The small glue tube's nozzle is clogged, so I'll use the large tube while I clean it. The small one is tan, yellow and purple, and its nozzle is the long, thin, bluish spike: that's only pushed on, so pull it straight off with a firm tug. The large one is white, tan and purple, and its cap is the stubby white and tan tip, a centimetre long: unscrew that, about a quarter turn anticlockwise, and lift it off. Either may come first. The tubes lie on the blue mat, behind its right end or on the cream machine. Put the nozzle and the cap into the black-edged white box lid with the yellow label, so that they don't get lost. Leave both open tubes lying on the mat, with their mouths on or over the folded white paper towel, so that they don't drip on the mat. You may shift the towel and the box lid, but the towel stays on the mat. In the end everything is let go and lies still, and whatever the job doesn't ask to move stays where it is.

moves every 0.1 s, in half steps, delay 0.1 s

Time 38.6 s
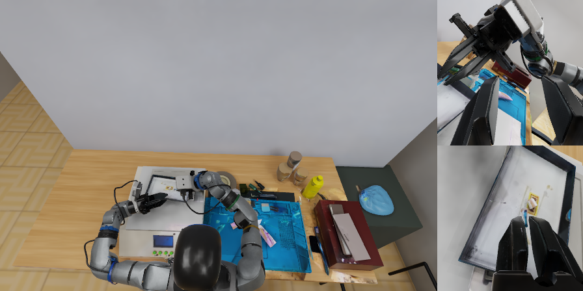C551 R462715364422562508484468593007e529696328 L457696347595482525511442419037e414700292

R498494502
R498496500
hold
hold
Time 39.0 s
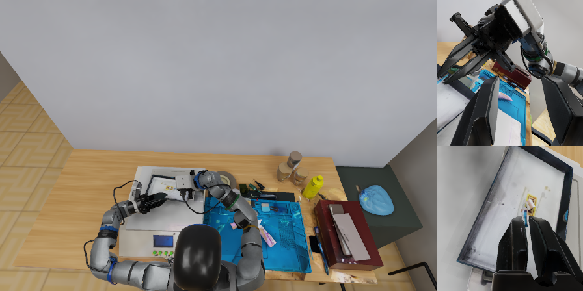C551 R462714364421561508484467593007e529696328 L457696347595482525510442419037e414700292

hold
R500510500
R500522500
R500528500
R500528500
R500518498500500498521
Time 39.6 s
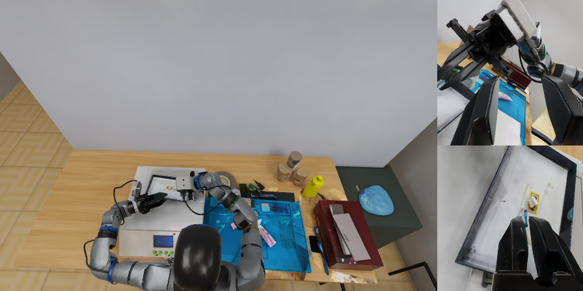C551 R461717364421561509485467593007e529697328 L457696347595482525510442419037e414700292

R502510500500500498521
R502506500498500500514
R502506500
R502506500
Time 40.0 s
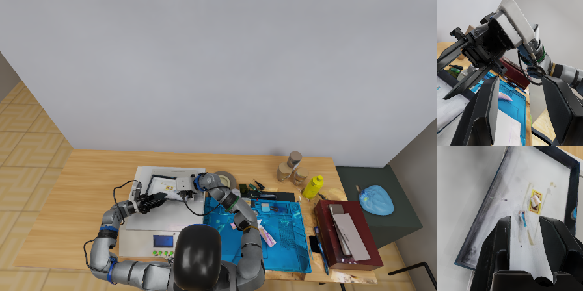C551 R461718364421561509485466593026e529698328 L457696347595482525510442419037e414700292

R502506498
R502504498
hold
hold
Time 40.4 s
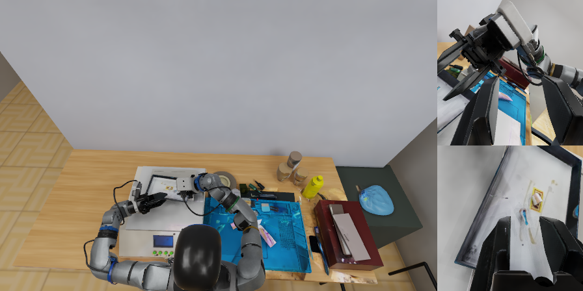C551 R462718364421561509485467593026e529698328 L457696347595482525510442419037e414700292

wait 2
R512476497488506505500
R524452494477510512500
R559452482455512519500
R588466469443510520500
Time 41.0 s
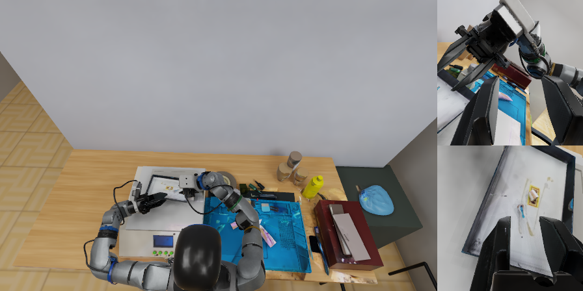C551 R470713363418557504493483598026e535698327 L457696347595482525510442419037e414700292

R607494462453502510500
R605512458466492497500
R603528458483482483506
R601538460494478476506
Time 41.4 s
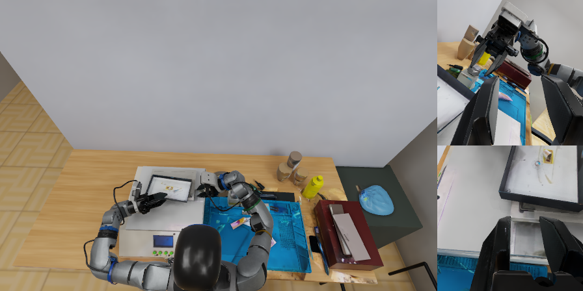C551 R488716357420559492492502600028e546698324 L457696347595482525510442419037e414700292

R604550462503474466508
R604556466511474459505
R604560468519474453507
R604564470522474450505e551472462
